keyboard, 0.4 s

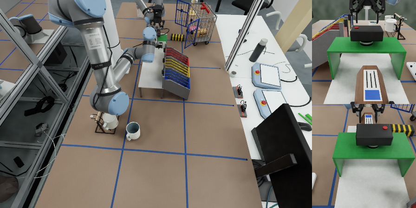R -22 763 1059, 5 77 64, 100 0 -8, 78. L 3 813 1381, -7 48 -87, -100 -1 8, 55. Camera 1007, 0 82 57, 100 0 0

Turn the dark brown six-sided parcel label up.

L> f1 x40
